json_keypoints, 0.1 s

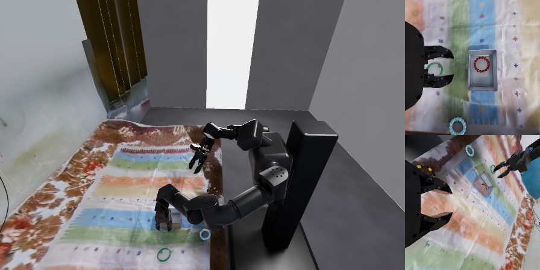R 421 -217 187, 44 39 -81, 65 -76 -1, 30. L 549 188 100, 7 -4 -100, -100 -2 -7, 17. Camera 283 825 1173, 5 -84 -54, -100 -6 0
{"right": {"points": [367.5, -263.7, 284.4, 404.3, -198.3, 187.4, 436.9, -236.4, 187.1]}, "left": {"points": [540.1, 192.8, 219.1, 530.5, 187.2, 98.2, 567.3, 187.9, 100.9]}}

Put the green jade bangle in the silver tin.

{"right": {"points": [367.2, -263.5, 284.3, 404.2, -198.2, 187.4, 436.5, -235.9, 187.1]}, "left": {"points": [540.4, 256.3, 208.1, 535.8, 256.3, 86.8, 572.2, 256.6, 91.0]}}
